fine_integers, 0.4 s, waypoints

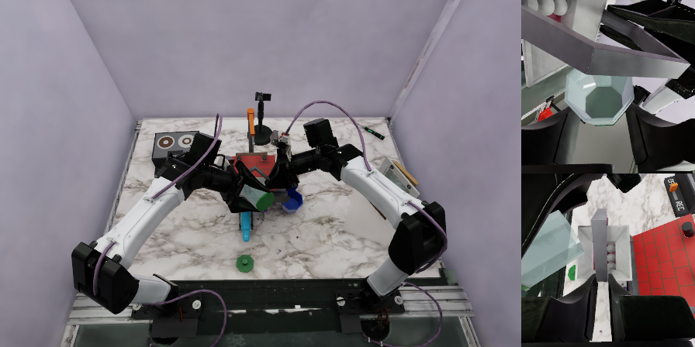R 285 3 250, -8 93 -35, 98 1 -21, 12. L 211 29 290, 4 -84 -54, 52 -45 73, 54. Camera -158 45 954, 56 -2 -83, -2 -100 2
28494,255,24969,-15252,-13297,-8280,1188,21111,2938,28990,20686,6054,-2807,5434

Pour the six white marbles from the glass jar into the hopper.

28519,255,24947,-15259,-13296,-8278,0,20750,2545,28801,20566,6233,-3576,1394
